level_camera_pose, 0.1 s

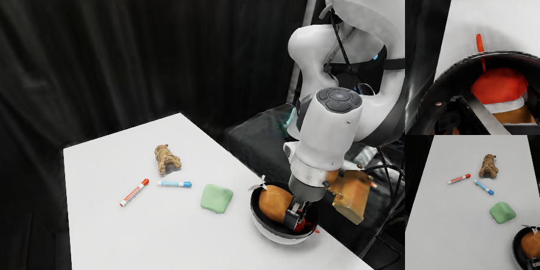R 229 482 309, 0 100 0, -66 0 -75, 59. Camera 538, -2 56 83, 100 3 0
R557620327500600500434500425059

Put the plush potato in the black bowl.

R557620327500600500434500425025
